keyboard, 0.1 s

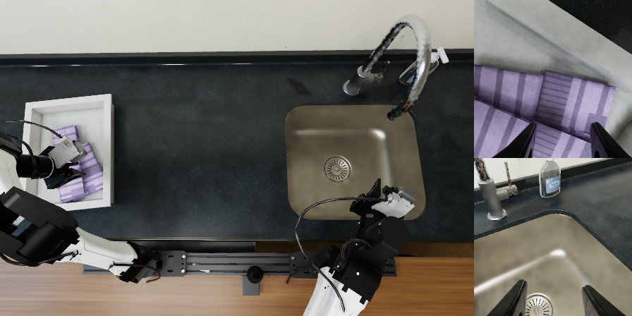R 352 736 105, 45 37 81, 88 1 -48, 34. L -493 818 177, 28 95 15, 54 -3 -84, 41. Camera 915, -3 97 24, 100 3 0

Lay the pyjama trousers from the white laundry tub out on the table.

R> x1 L> x1
